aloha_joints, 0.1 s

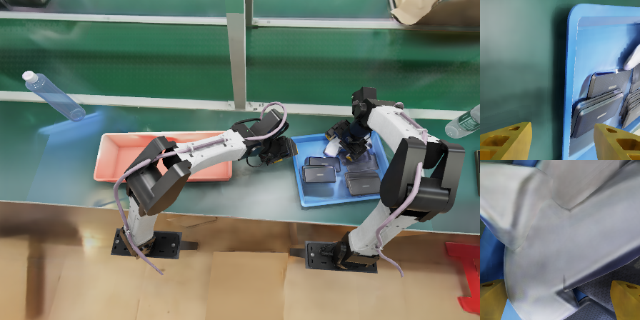R joints -4 112 75 -51 -1 44, 358 -319 27, 4 1 -100, -73 -68 -4, 73. L joints -49 122 85 -19 20 -65, 302 -127 57, 10 -61 -78, 15 -77 62, 43. Camera 5 -7 800, 34 4 -94, 6 -100 -2
[-0.853, 2.121, 1.480, -0.339, 0.345, -1.138, 0.46, -0.071, 1.957, 1.303, -0.889, -0.010, 0.762, 0.78]

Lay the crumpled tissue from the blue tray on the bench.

[-0.869, 2.159, 1.495, -0.304, 0.339, -1.155, 0.32, -0.083, 1.965, 1.267, -0.888, -0.005, 0.752, 0.34]
